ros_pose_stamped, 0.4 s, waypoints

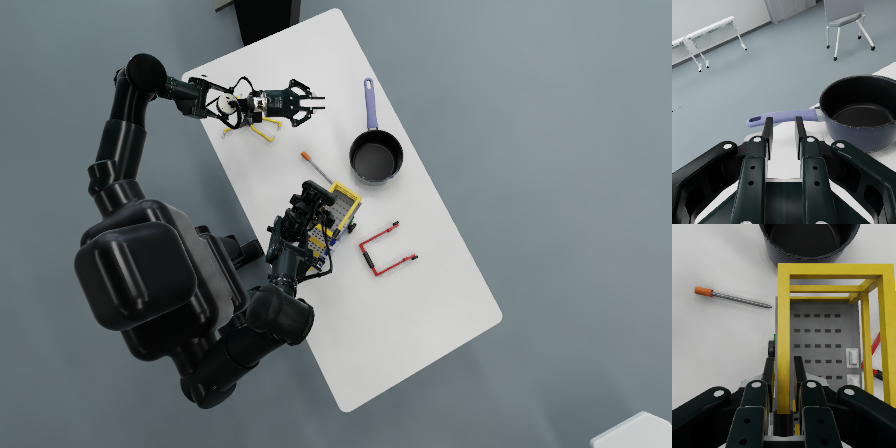R 396 23 227, 37 20 -91, 48 -88 0, 17. L 536 291 218, 90 -32 -28, -40 -87 -30, 24. Camera 320 -207 1512, 7 13 -99, 88 -47 0
right_pose: {position: {x: 0.3956, y: 0.0227, z: 0.2267}, orientation: {x: -0.946, y: -0.243, z: -0.209, w: 0.053}}
right_gripper: {position: 0.0171}
left_pose: {position: {x: 0.5359, y: 0.2913, z: 0.2179}, orientation: {x: 0.758, y: -0.259, z: 0.598, w: 0.009}}
left_gripper: {position: 0.0237}

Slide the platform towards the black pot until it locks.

right_pose: {position: {x: 0.3832, y: 0.0166, z: 0.2668}, orientation: {x: -0.945, y: -0.244, z: -0.209, w: 0.053}}
left_pose: {position: {x: 0.5357, y: 0.2915, z: 0.2178}, orientation: {x: 0.758, y: -0.259, z: 0.598, w: 0.010}}
